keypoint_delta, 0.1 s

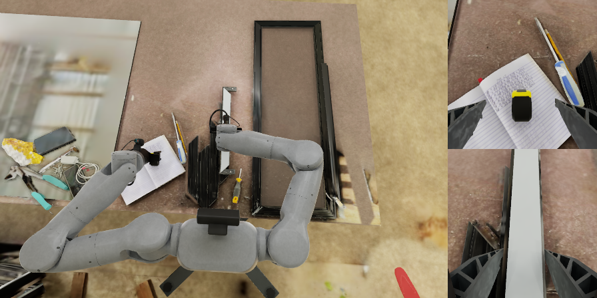R 6 1173 465, 1 86 50, 100 0 -2, 44. L -319 1066 305, 2 90 44, 100 0 -5, 82. Camera 1202, 0 96 29, 100 0 0

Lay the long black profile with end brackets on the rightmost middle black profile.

R500500500541501499458500501 L500500500504500500495500500
